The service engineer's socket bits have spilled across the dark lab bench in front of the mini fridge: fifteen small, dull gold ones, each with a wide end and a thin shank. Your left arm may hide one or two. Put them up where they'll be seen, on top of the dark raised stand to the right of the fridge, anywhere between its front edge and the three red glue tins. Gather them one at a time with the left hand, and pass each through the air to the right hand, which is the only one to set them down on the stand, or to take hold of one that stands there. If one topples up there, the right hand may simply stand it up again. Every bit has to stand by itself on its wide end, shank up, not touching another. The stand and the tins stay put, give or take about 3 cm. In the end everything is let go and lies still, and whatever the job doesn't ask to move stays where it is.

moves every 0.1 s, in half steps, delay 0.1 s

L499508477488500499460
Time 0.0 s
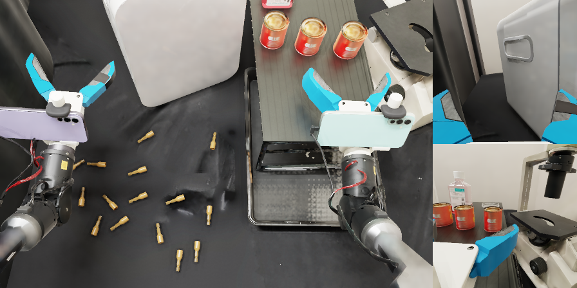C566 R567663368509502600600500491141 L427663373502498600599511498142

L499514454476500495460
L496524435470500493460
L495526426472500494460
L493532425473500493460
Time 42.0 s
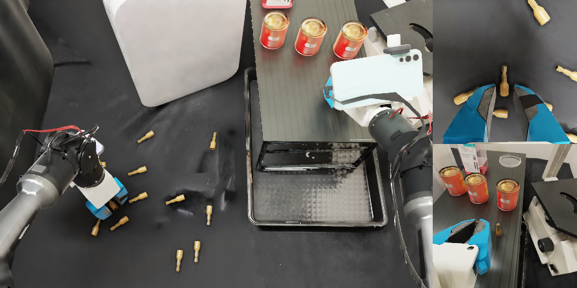C566 R562670367490557582599498513005 L442719308500600501567499574025

R500502500500500500514 L500502500500500500486
R500500500500500500514 L500504500500500500486
R500500500500500500510 L502502501503500500487
L500502503503500500494
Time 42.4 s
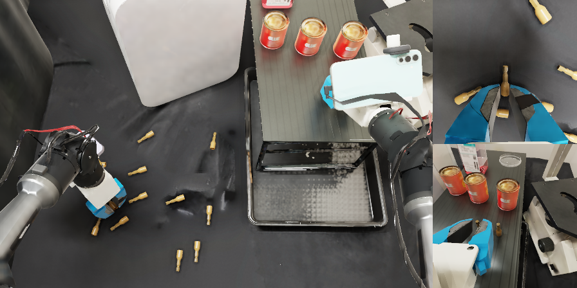C566 R562670367490557582599498513017 L441719308500600500567500574012

hold
hold
hold
R502486484 L500482503
R504472468 L500466500
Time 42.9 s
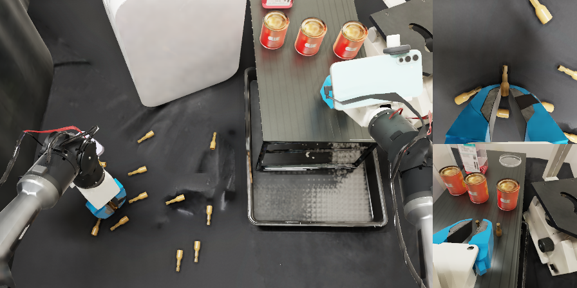C566 R562670367490557581599498513018 L441719308500600501567500574011

R494468451497492510500 L503458502506512495490
R487468440494486518500 L508452506512524491490
R471474439493482522509 L516450512518536489490
R455474439495480524509 L521450508520542487490
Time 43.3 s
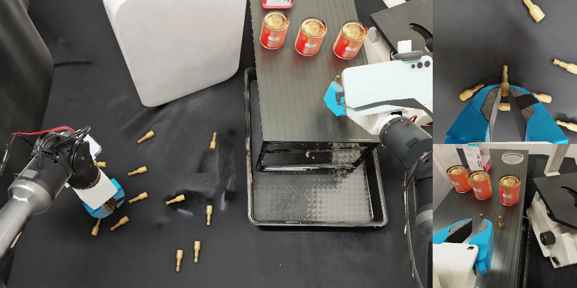C566 R562668360484559579599505516020 L442715307503600503572496569011

R448474442497480520500 L529450504521544488490
R446480442496482519500 L537450507522544487490
R443488443494484518500 L544448508524542488490
R443492443495486516500 L550446507526542489490
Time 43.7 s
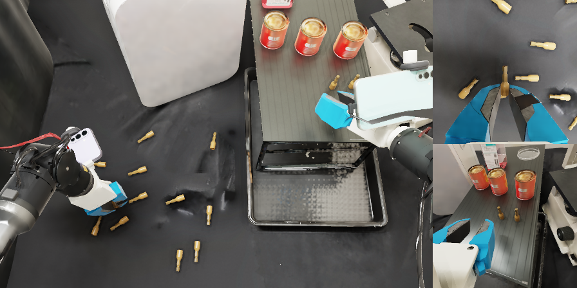C566 R555666352470559575595517524026 L446708306511599511586485549011

R443494443495486516500 L556444509527542490490
R443496443495488516500 L563442512530542490490
R442496444495488516500 L569440514532542491490
R442496444496488515500 L572440514532542491490
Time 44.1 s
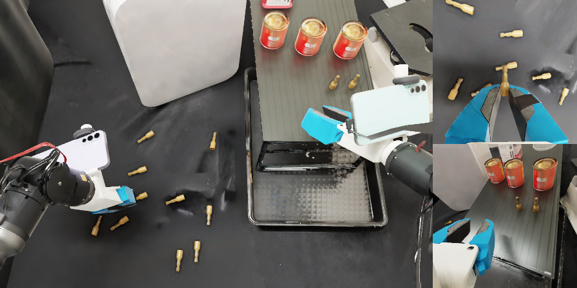C566 R547666344461558571592526529026 L453702306520596519593476526011

R440496446496488515500 L574440515533542492490
R440496446496488515500 L574440515533540492490
R438498446495488514500 L576440514535540493490
R436498448494486515500 L578440515536538495490
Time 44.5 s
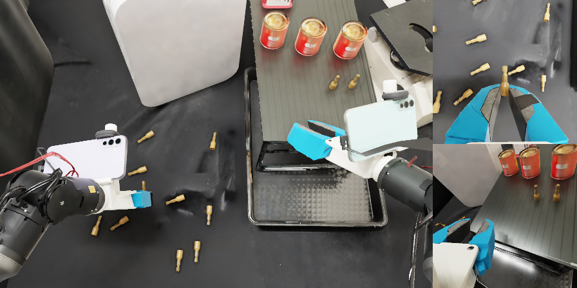C566 R539667336453557568588534533026 L463695306528592527596471500011

R435500447494486515500 L578442515538538496490
R435500447493488517500 L574444518538538496490
R432500447493488517500 L569446521540536497490
R432500447493488517500 L567448524541536498490
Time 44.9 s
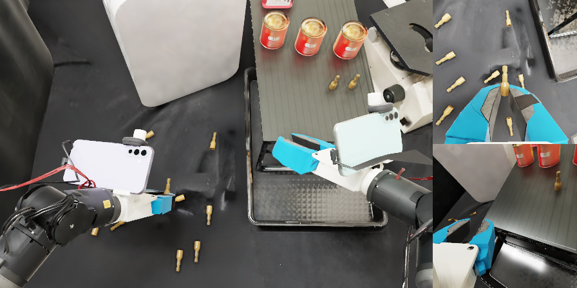C566 R531669330446556563584540536026 L475689306537587533592470475011

R431502449494486518500 L565450523544534498490
R432502450494486518500 L564452525546534499490
R432502450491486518500 L559454524546534499490
R434500454493484517500 L555458526544532501490
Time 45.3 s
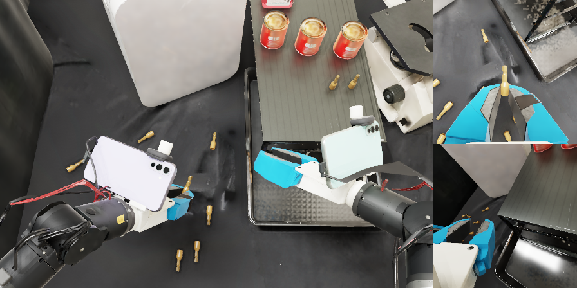C566 R522671323438554557578549538026 L484687307544580541585478452011

R450496463495488514500 L539460524536522499490
R455496469495490514500 L533464522531520498490
R459498472496490512500 L529466521530518497490
R460498473496488512500 L530466520528518499490
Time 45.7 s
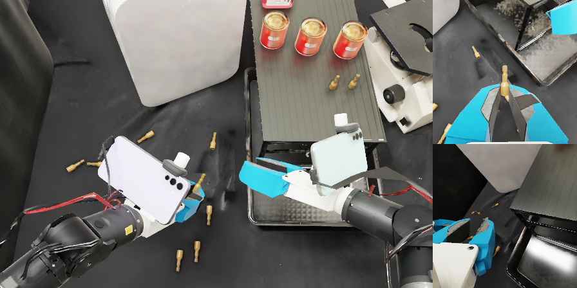C566 R515672319432552552573555540026 L489686309548574546578487439011

R466498475494490511500 L529466519527514497490
R473496480496492509500 L523466517522510497490
R474500481496492509500 L520468517521510495490
R473502483494492508500 L520468517521510495490
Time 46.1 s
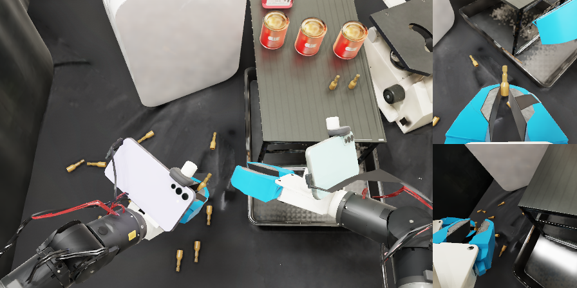C566 R511672317429550550570558542026 L491687310551571549574494433011

R471502481493490510500 L521468515522512497490
R471502481493490510500 L521468515522510497490
R475500484494492511500 L521466515521510495490
R481500486497492508500 L518464513516508495490
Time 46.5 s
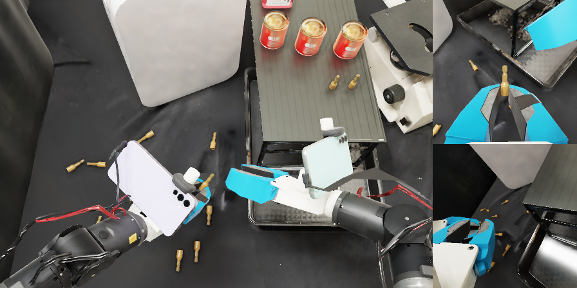C566 R508673316426549547567561543026 L492687310552569551571498429011

R485498486496494505500 L515464514514506495490
R487496488496494505500 L513464512510502493490
R488496489496496505500 L514464511510502493490
R490496490496496505500 L514464511509500492490
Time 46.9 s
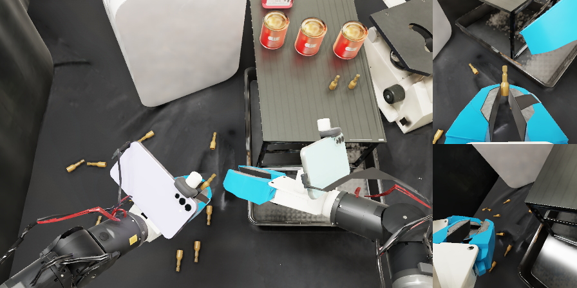C566 R507674315425548545566562543026 L493687311553567551568501427011

R492496491 L510470510506500495490
R495498494 L507480508
R497498498 L506484505
L503492502
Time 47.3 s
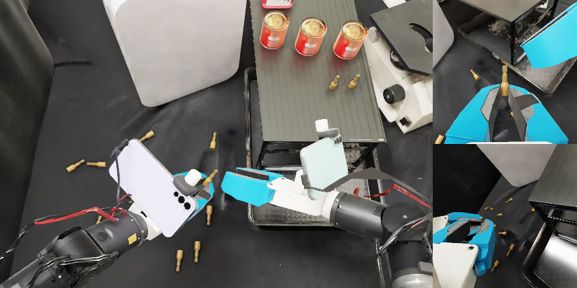C566 R506673314423547544564563544026 L494684312555565553569501427011

L502496501
hold
hold
hold
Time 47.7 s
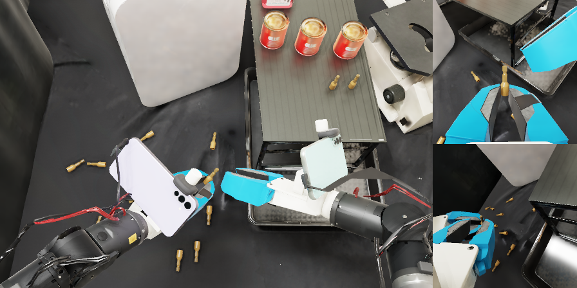C566 R506673314423547543564564543026 L494683312555564553569502427011

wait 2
R481510509
R461518516
R458524523
R467524528
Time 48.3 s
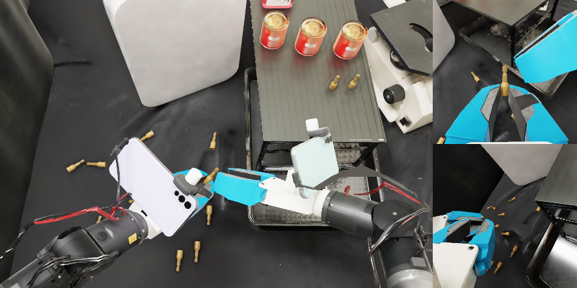C566 R501674314422547542562565544026 L494683313555564554569502427011

R486518522502504497494
R498510516504504498494
R504506508
R505504506
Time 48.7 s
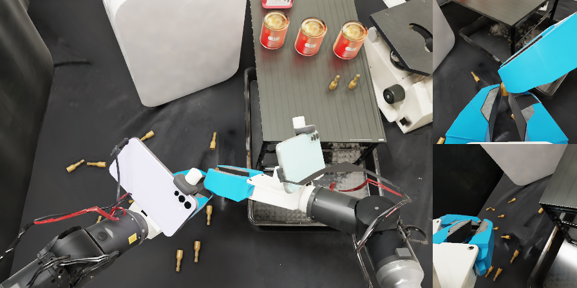C566 R497676317422546542562565543021 L494683313555564554569502427011

R505504506
R505504506
R506504505502502497494
R503502502501500498494
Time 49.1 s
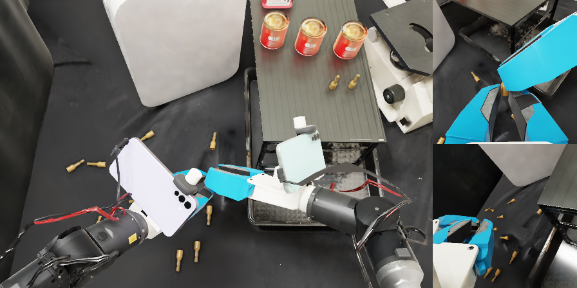C566 R498677317423547543563564543019 L494683313555564554569502427011

hold
hold
hold
hold
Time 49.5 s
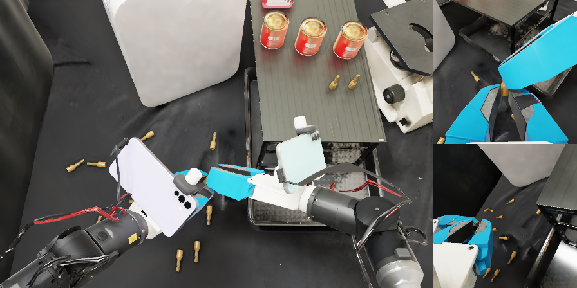C566 R498677317423547544563564544015 L494683313555564554569502427011

R498500499500500500484
R498500499500500500484
R500500500500500500495
R502500501500500500495
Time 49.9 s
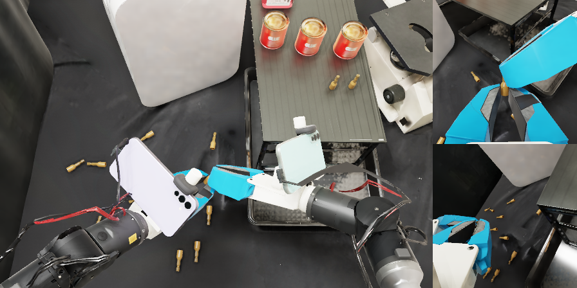C566 R498677317423547543563564544005 L494683312555564553569502427011

R502500501500500500495
L500500500500500500516
L500500500500500500516
L500500500500500500512
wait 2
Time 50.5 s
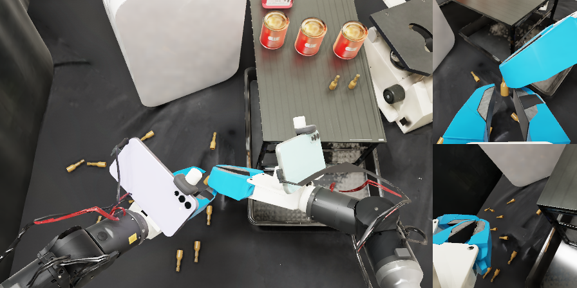C566 R498677317423547543563564544005 L494683312555564553569502427025

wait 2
R508492499 L490490490
R517484497 L480478480
R529472511503506492495 L478478476494496498500
R535462526509512484495 L481480479488490496500
R544458538513516482495 L486492482484486495500
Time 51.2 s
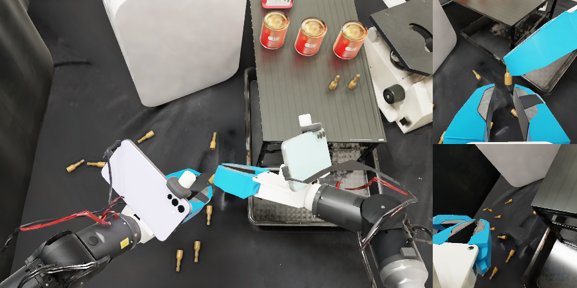C566 R501676318424548544565562543005 L492680310555565553569501428025

R554462548514520481495 L486498482479484495500
R558466553514518481495 L486506485481482496500
R563468556514518481495 L489512484481482496500
R564470558515518484495 L491518486481480496500
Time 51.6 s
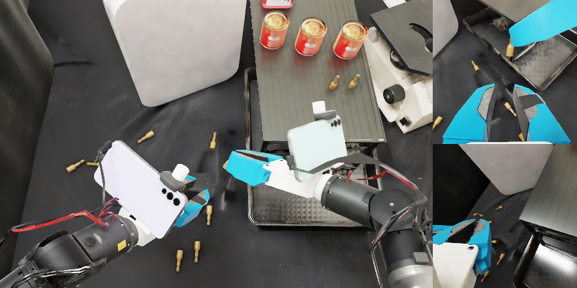C566 R508671324433553552574553542005 L490679307552568551575491435025

R566472559513518482495 L492524487481480496500
R566478559512518484495 L494530488481480496500
R566480562510516483495 L496538489480482497500
R566484562509516484495 L496546489478482499500
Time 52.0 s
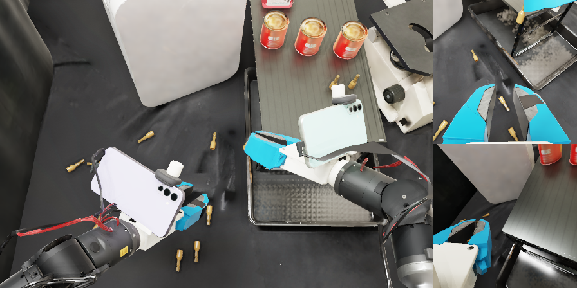C566 R518667332442555560581543539005 L490681305550571550582482445025

R566484562509516484495 L496552489480480500500
R566484562511516486495 L498554489480480500500
R568484563512518484495 L497558490480480500500
R568484563510518483495 L496562492480480500500
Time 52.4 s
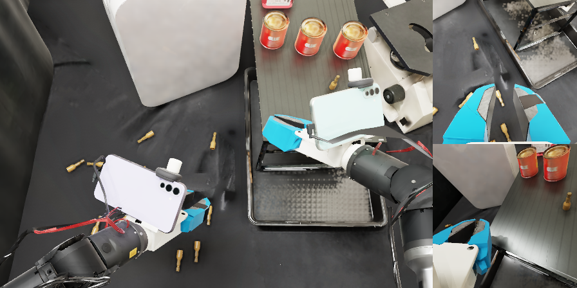C566 R527665341450557565587535535005 L490686303546575548586474457025

R570484564510518483495 L496562492480480500500
R570486564510518483495 L500558493481480499500
R570486564511518481495 L504554495482480497500
R568488566513518480495 L505554496484480498500
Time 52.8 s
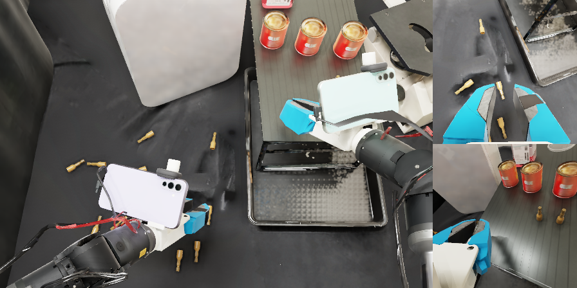C566 R536665349460559571592525530005 L490694302541579545591470470025

R565488563513518480495 L504550498484480498500
R549488548511514486495 L503540500488486499500
R538488543511514486495 L501534498490488500500
R530488540511512486495 L501530498492490501500
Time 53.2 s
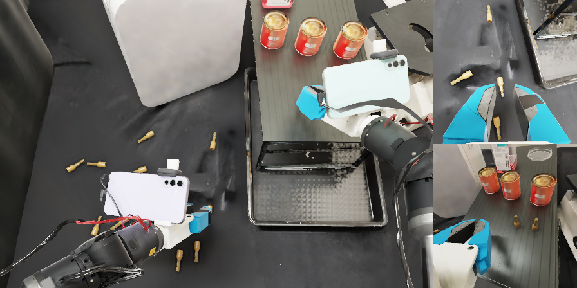C566 R545665357472560575596515524005 L491700302538582543592466482025

R529488539511512486495 L500530500492490501500
R528486536511510488495 L502526501493492500500
R525484531510510490495 L502520501496494499500
R519484529510510490495 L503518502496494499500
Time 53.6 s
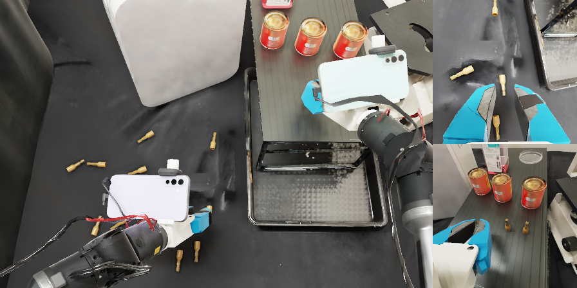C566 R549667361479560577598509520005 L491703301536584541593466488025

R513486527511510488495 L502518501494492501500
R511486528511510488495 L499520502494492501500
R511488528511510488495 L500518503494492501500
R511490523510508490495 L500516503497494500500
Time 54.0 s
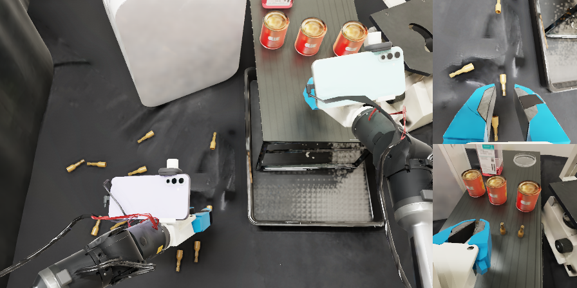C566 R551667364485559579599503516005 L491704301535585540593465493025

R507488518508506493495 L500512503
R504486511508504496495 L502508501
R503484510507502498495 L502508501
R502482511508500499495 L500508500
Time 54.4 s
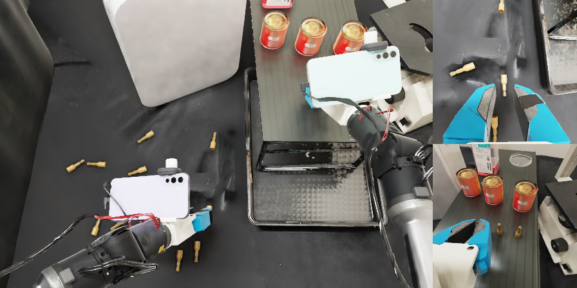C566 R552668365489560580599500513005 L491705302534585541594465495025

R500482510508500499495 L500508500
R501484508507500498495 L500506500
R499490504 L498506499
R499494502 L497504498
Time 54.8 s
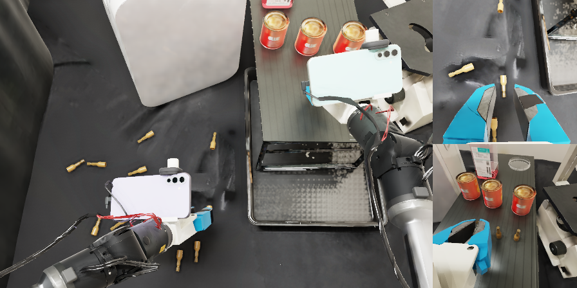C566 R552666366490557581599499513005 L491705302534585541594465495025

L498502499
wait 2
R501502498 L508514509489500512500
R501506498 L516528519479500522500
R500510500 L518536523473500530500
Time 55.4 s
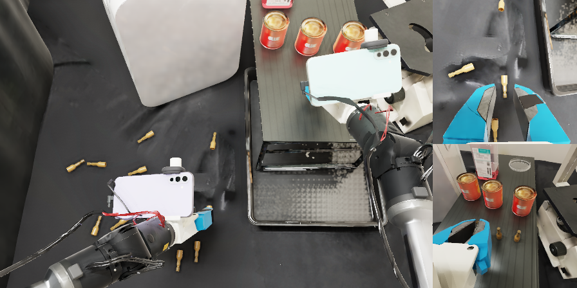C566 R552666366490557581599499513005 L492707303531587539595468495025

R500510500 L513536517471500529500
R500508500 L502528507479500522500
R500508500 L496524502480498520500
R498508499 L494522498480498517500
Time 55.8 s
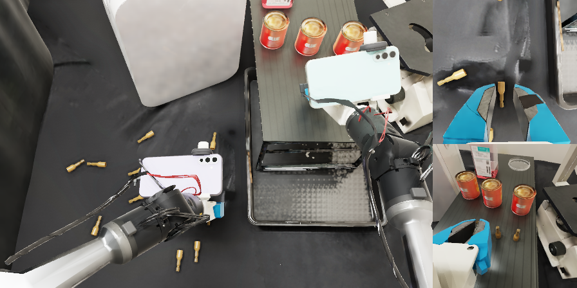C566 R552667366490557582599498513005 L496713306518594527598481498025

R498508499 L494520501480498517500
R500508500 L494518498482498514500
R500508500 L494516495485498514500
R499508502 L492514494485498514500
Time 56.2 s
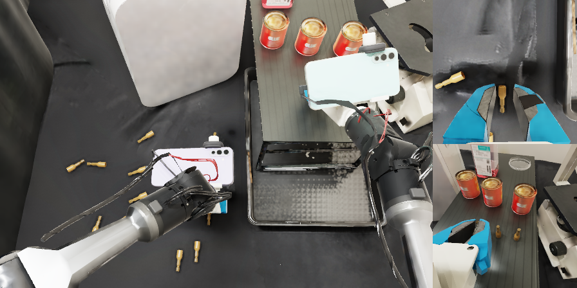C566 R552668366490557582599497514005 L496717308510598519599490499025

R497508500 L492514494484498515500
R498510499 L492510494486498512500
R500508500 L489506492490498507500
R500508500 L489500492492498504500
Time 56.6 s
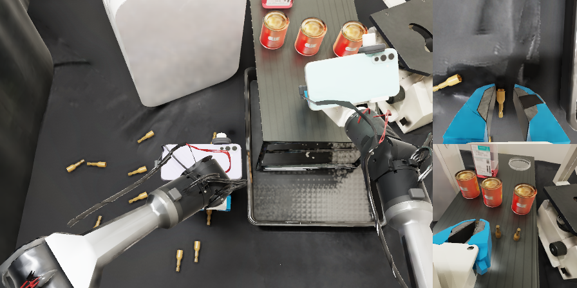C566 R552668366490556582599497514005 L497719308504599514600496500025

R500506500 L489498492493500502500
R497506500 L489498492493500502500
R498506499 L490498490
R500506500 L493498492
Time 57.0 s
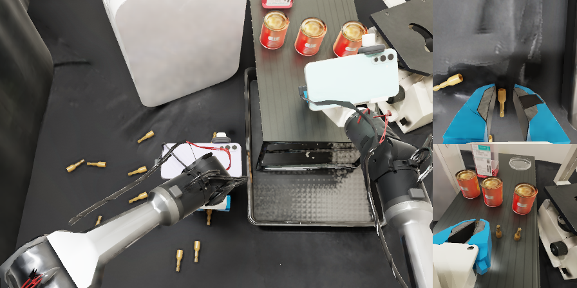C566 R552669366490557582599498514005 L496719308503599513600497500025

L496498495
hold
hold
hold
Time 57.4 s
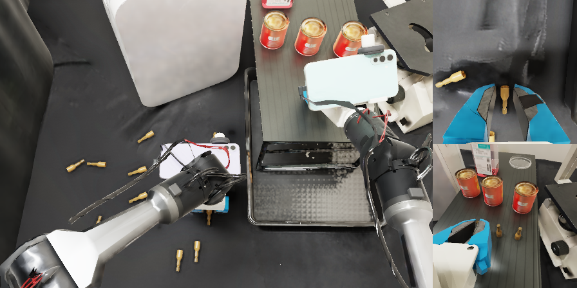C566 R551669366490557582599498514005 L495719307502599511600498501025

hold
R500500500500500500514 L500500503503500500486
R500500500500500500514 L500502503503500500486
R500500500500500500510 L502502501500500500487
L501502498500500500494
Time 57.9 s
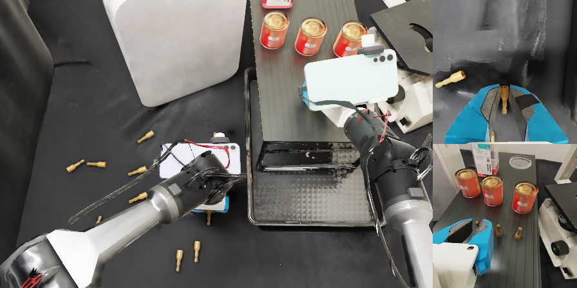C566 R551669366490557582599498514017 L495719307502599511600498501012

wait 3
R502486484 L500484500
R502472467 L500468497
R495468446496492512500 L500444497508496489490
R490468433492484521500 L498428496515492479490
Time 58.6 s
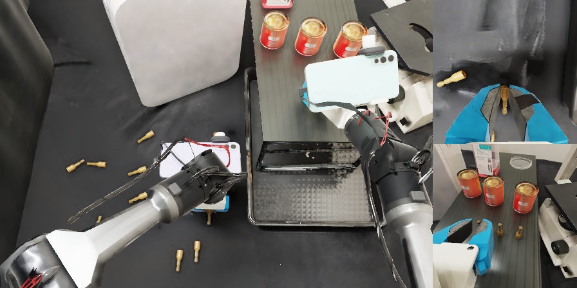C566 R551668364489557581599499514018 L495717307503599511600497501011

R475478429491480526509 L497412498521488471490
R455484429491478526509 L499406502524486468490
R459488445493482520500 L502426507519490474490
R459494445494484518500 L501424508517490473490
